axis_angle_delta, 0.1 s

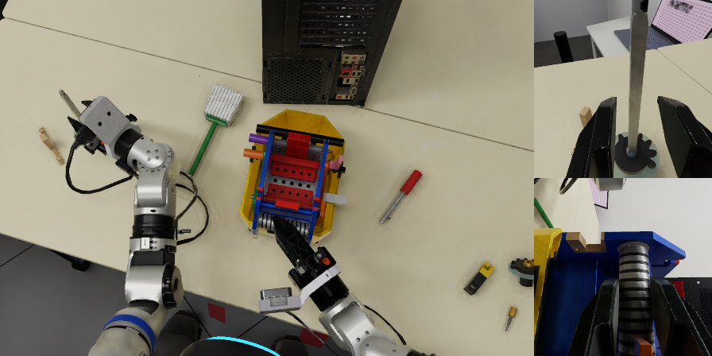R 272 14 168, 60 80 2, -2 -1 100, 21. L 368 377 113, 31 94 -17, 95 -31 -1, 30. Camera 81 -28 942, 31 10 -95, 30 -96 0

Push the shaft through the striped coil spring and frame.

right rotation: -0.28 -0.80 0.53 0.1; gripper: 0.0
left position: 0.1 0.7 -0.2; rotation: -0.87 -0.35 0.36 0.9; gripper: 3.0
